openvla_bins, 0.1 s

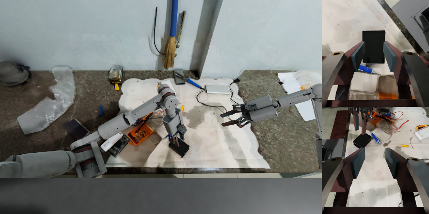R 285 58 686, -71 35 62, 7 -83 55, 38. L 91 165 747, 25 71 66, -64 63 -43, 35. Base. Head 0 56. Camera 806, 0 -55 -83

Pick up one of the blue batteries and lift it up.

128 128 128 128 128 128 124 128 127 126 128 128 128 114 128 128 128 128 128
